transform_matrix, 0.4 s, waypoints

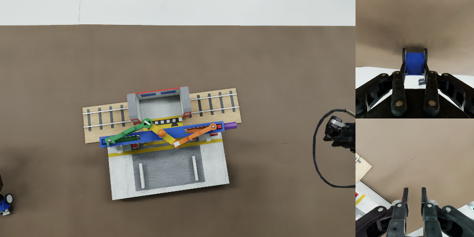R 494 -384 259, 0 0 -100, -59 -81 0, 20. L 317 593 53, -67 -21 -71, 30 -95 0, 37. Camera 454 15 873, 15 -1 -99, 0 -100 1
right matrix: 0.807 -0.590 0.003 0.494 -0.590 -0.807 -0.001 -0.384 0.003 -0.001 -1.000 0.259; gripper: 0.020
left matrix: 0.682 0.298 -0.668 0.317 0.210 -0.955 -0.211 0.593 -0.700 0.004 -0.714 0.053; gripper: 0.037

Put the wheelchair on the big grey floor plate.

right matrix: 0.808 -0.590 0.004 0.494 -0.590 -0.808 -0.002 -0.384 0.004 -0.001 -1.000 0.259; gripper: 0.019
left matrix: 0.839 -0.007 -0.544 0.329 -0.125 -0.976 -0.179 0.531 -0.530 0.218 -0.820 0.147; gripper: 0.000
